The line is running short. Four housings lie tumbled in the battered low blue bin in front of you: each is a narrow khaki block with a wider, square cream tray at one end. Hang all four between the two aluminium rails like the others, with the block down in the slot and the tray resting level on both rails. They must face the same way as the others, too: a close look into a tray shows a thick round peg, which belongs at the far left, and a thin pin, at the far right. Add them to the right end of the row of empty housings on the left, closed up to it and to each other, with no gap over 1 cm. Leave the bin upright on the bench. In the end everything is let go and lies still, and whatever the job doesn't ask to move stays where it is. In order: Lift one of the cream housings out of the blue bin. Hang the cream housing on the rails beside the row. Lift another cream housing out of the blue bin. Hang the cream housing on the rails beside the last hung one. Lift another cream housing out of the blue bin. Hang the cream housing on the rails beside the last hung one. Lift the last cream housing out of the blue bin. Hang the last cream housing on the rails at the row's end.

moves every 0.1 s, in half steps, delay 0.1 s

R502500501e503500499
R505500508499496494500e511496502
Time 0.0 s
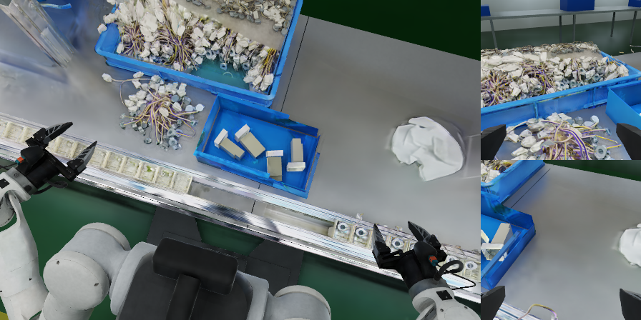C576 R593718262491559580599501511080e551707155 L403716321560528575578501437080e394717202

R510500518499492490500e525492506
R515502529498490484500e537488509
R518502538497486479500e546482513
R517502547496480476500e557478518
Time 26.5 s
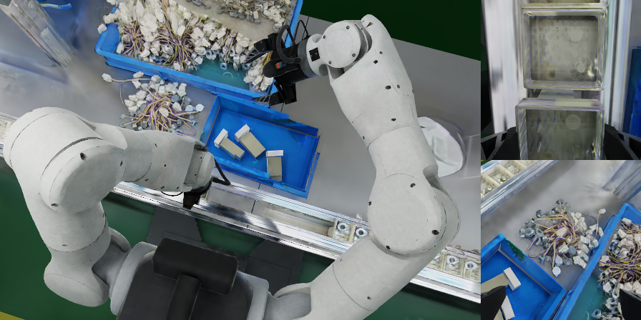C576 R508689343433574509473465590079e564632259 L475747291500600500529500596051e446611276

L497508501
L497508501
L496508502
L497508501
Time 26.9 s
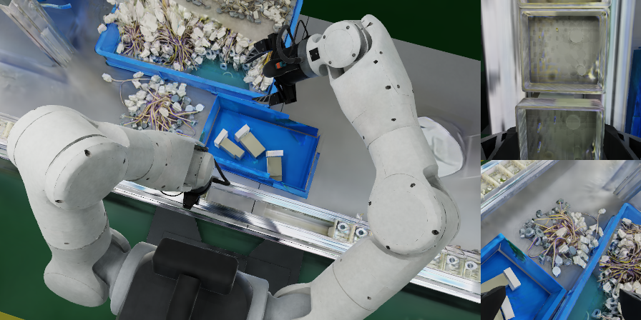C576 R508689343433574509473465590079e564632259 L474748291500600499529501596051e446611277

L497510501
L497508501
L497504501
hold
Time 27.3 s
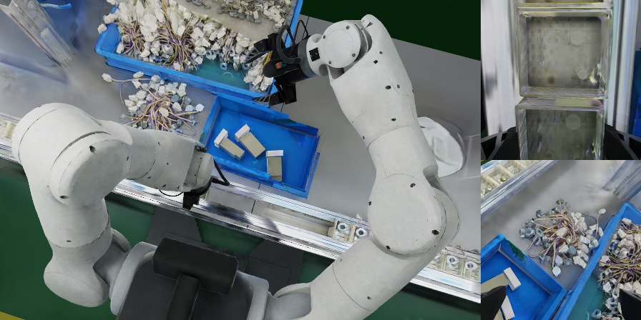C576 R508689343433574509473465590079e564632259 L474750291500600499529501596051e447612278

hold
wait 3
L500500500501500498514
L500500500501500498512
L500500500500500500509
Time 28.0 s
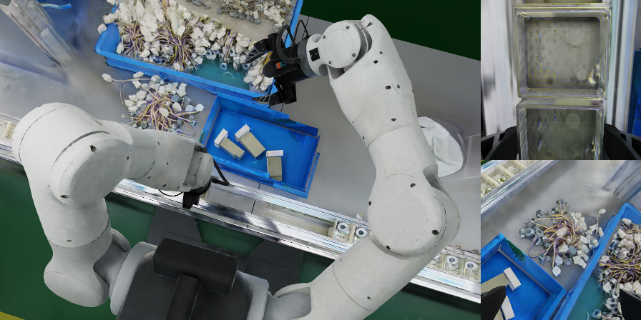C576 R508689343433574509473465590079e564632259 L474750291500600500529500596058e447612278

hold
hold
hold
L500470500500500500518
L500440500500500500518
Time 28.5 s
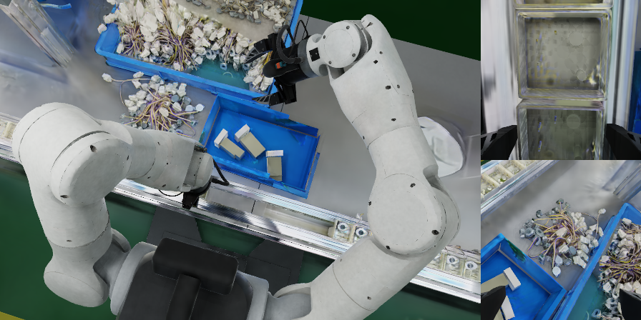C576 R508689343433574509473465590079e564632259 L474749291500600499529501596066e445611277

L494412510498500484510
L484400518494500468500
L460402529492496461500
L446408532491496463500
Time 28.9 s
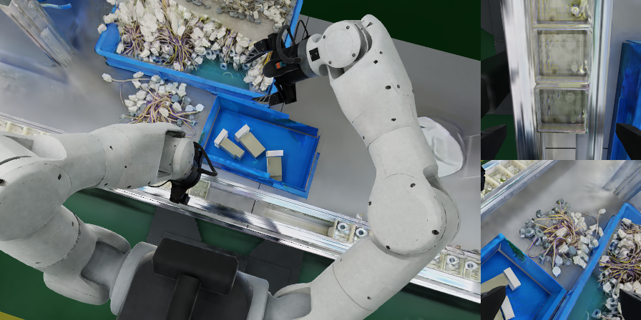C576 R508689343433574509473465590079e564632259 L471732292514599495531501595080e427606266

L440418535491496463500
L439426539492496461500
L461458527495494478500
L489486514502494494500
